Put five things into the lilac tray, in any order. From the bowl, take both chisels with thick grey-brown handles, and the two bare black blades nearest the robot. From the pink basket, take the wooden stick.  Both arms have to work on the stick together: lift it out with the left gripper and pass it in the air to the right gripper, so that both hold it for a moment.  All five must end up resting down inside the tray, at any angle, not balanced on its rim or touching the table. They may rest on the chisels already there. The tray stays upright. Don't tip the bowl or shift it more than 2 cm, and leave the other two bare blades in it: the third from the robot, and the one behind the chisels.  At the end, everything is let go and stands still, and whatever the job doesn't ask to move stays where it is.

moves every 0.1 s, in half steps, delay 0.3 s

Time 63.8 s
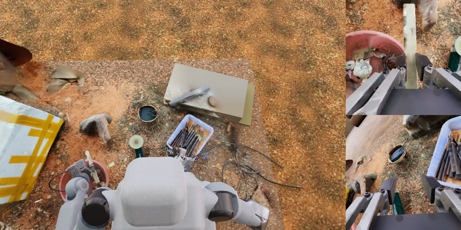C567 R500832338470556577583556492044e600772236 L388834312493584553588480543016e398749186

L699550627519524453490e518604600
L712530628518530455490e517598618
L718508622519534458490e515586629
L717492609519536462490e516572634
L707478594517538468490e518560635
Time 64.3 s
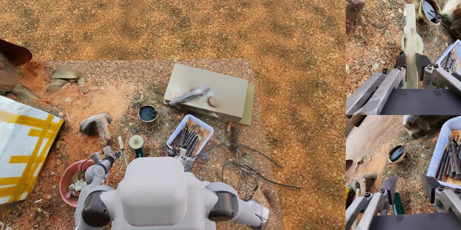C567 R500832338470556577583556492044e600772236 L434848343537568563577440520016e402773208

L689470578516538474490e515544633
L665466559514536481490e514530623
L635470543511532486490e511518608
L606474530509526489490e508510590
L574482522507520493490e506504567
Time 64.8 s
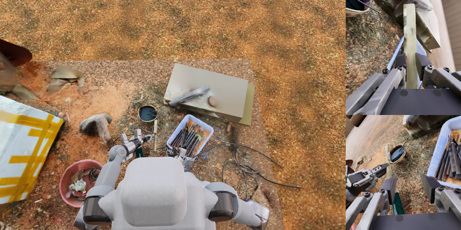C567 R500832338470556577583556492044e600772236 L485841365573544553559420486016e406787238

L543492510504512498490e504502540
L516498505e502500515
L504500500
hold
hold
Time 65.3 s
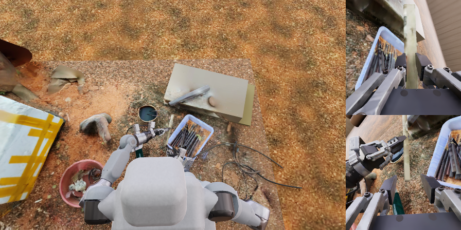C567 R500832338470556577583556492044e599772236 L501837369582537543551418473016e407789254

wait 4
R494510513
R488522528
R488528535
R491528534
R494524529
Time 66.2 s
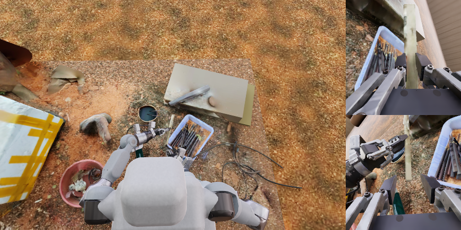C567 R498833340469556577582556492044e598774237 L501837369582537543551418473016e407789255

R495520523
R496516518
R498514515
R497512512
R497512512
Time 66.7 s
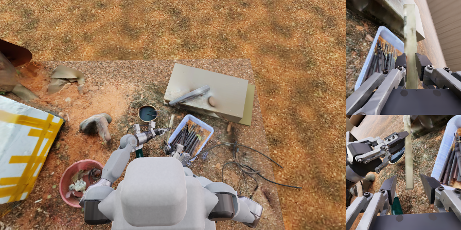C567 R496839347470556577583556492044e593778241 L501837369582537543551418473016e407789255

R496510514
R496510514
R499508509
R502504504
R503502502
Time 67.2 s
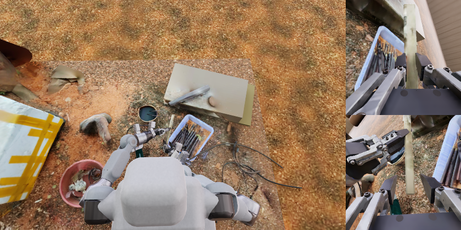C567 R495841349470556577583556492044e591780242 L501837369582537543551418473016e407789255

hold
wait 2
R502502501497500501460
R502502501497500501460
R501498503500500500467
R499498502502500501487
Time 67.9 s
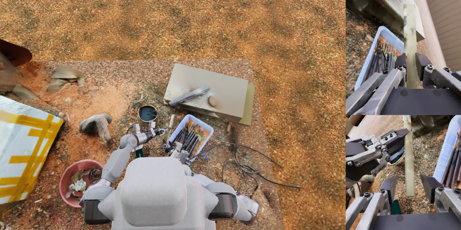C567 R495841349469557576582556491034e591780243 L501837369582537543551418473016e407789255

R499498502502500501489
R500498500500500500489
R500498500500500500489
hold
hold
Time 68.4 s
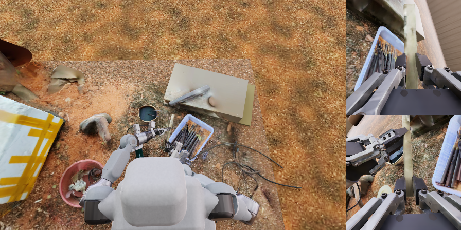C567 R495841350469557576582556491012e591780243 L501837370582537543551418473016e407789255

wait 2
L500500500500500500540
L500498500500500500540
L489492495500500500534e463484508
L478486489500500500515e445476506
R510506499498502496490 L459476482
R523514497494504491490 L454462476
R517510499495502492490 L462472481e441466492
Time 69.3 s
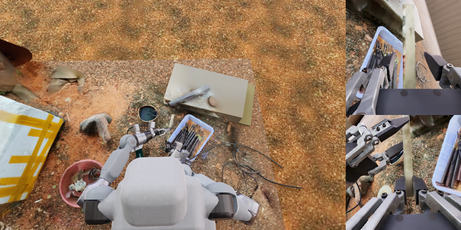C567 R495841350469557576582556491012e591780243 L499836369582537544551418474054e402786255

R532518498493504489490 L464472483e434458500
R551534496486506480490 L461468476
R549530497488506481490 L464470483
R547526500489506484490 L475480487e455466501
R557536495485508479490 L481486489e455462508
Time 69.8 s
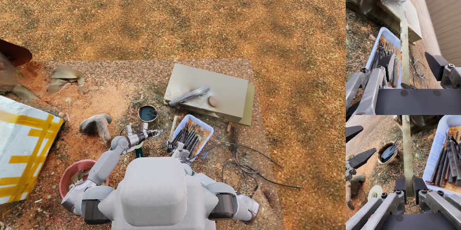C567 R503847348479566572588546484012e591780244 L489828364582537543551418474054e388779253

R557536500486508480490 L483490490
R553536497486506480490 L494494494
R560540494485508479490e485510502
R556536497486508480490e481512500 Le479480515
R553544495486508480490 Le477476519
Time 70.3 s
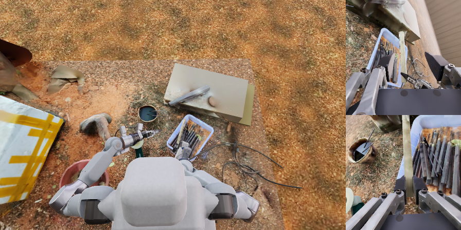C567 R516855347495576565593527475012e591781246 L484824361582537543551418473054e380772253

R553554495486506480490
R548550499489506484490
R537550497491504488490
R524550496494502491490 Le487486511
R517546496496502495490 Le484484514
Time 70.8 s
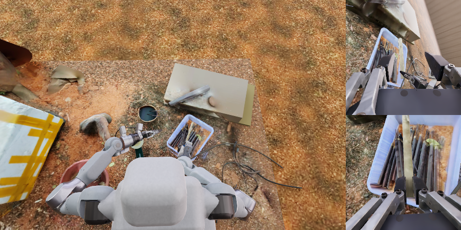C567 R529865347512582556594508467012e587783248 L484824361582537543551418473054e377769255

R512538496498502496490
R511532497498502496490
R508524498
R506518499
R504516498498500499490
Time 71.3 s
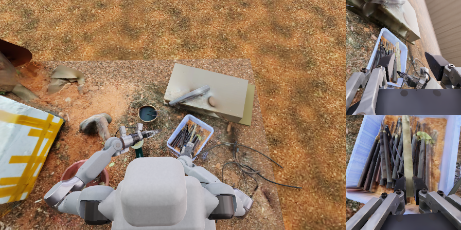C567 R534875346517583552594503465012e585784249 L484824361582537543551418473054e375767257

R504518498e486506496 Le489488510
R503518499498500496490e486508496 Le488486512
R506520494
R505516496
R503508499
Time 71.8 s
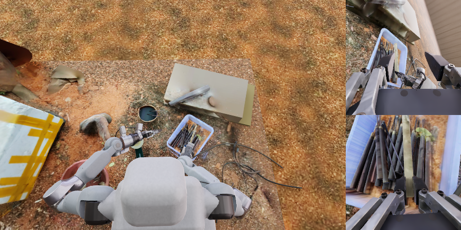C567 R535878346518584552594502465012e584785249 L484824361582537544551418473054e374766257

hold
hold
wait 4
R498500499500500500525
R498498499500500500525
R498482499500500500521
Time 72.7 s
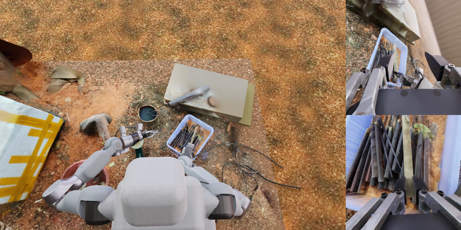C567 R535880346519584551594500465012e583785249 L484824361582537543551418473054e374766258

R499464497500500500507
R498432496
R499410494
R494396499
R495396497
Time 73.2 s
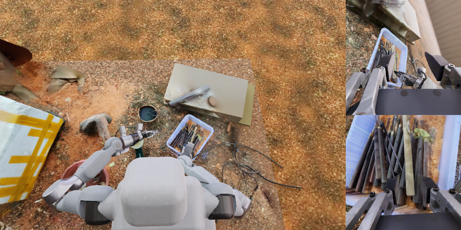C567 R535874346520584551594499465036e584785249 L484824361582537543551418473054e374766258

R495420497e497500475
R497442498e486504473
R497474493
R501490498
R500500496
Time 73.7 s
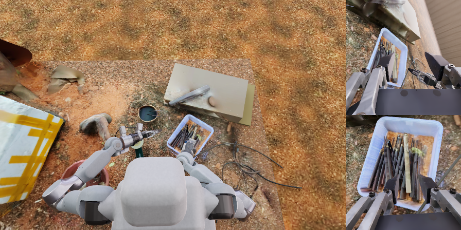C567 R535852345519584551594500465036e587783246 L484824361582537543551418473054e374766258

R500500496
R500500496
R500500496
hold
hold
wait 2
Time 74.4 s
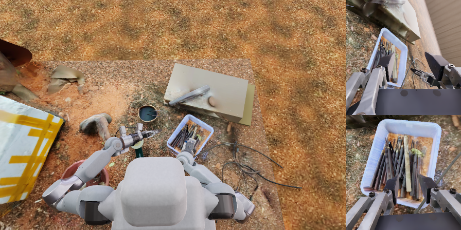C567 R535851345519584551594500465036e586783245 L484824361582537543551418473054e374766258

hold
hold
hold
hold
hold
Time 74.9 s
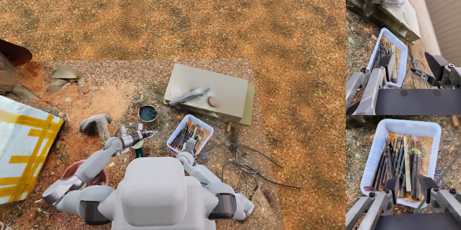C567 R535851345519584551594500465036e586783244 L484824361582537543551418473054e374766258

hold
hold
hold
hold
hold
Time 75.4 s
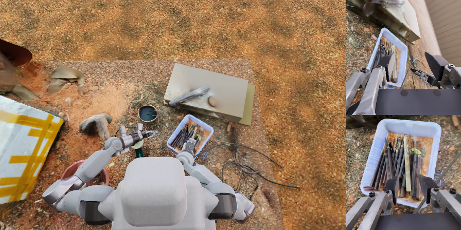C567 R535851345519584551594500465036e586783244 L484824361582537543551418473054e374766258

done
